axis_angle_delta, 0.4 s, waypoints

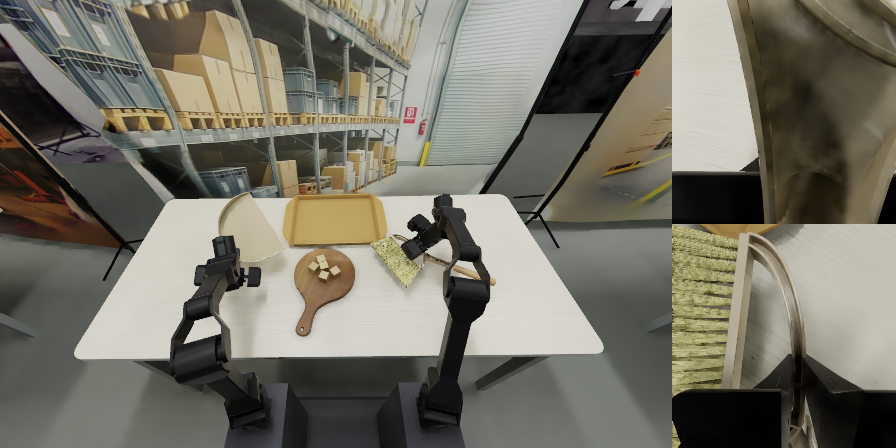R 482 -277 74, 31 19 -93, 56 -83 1, 4. L 359 371 78, 42 38 -82, 16 -92 -35, 10. Camera -99 7 836, 68 1 -74, 0 -100 -2

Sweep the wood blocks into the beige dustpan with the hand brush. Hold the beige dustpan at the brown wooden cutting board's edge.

right position: -0.3 1.9 1.2; rotation: -0.08 -0.17 -0.98 1.7; gripper: 0.0
left position: -1.5 0.0 0.1; rotation: -0.03 0.01 -1.00 4.5; gripper: 0.0
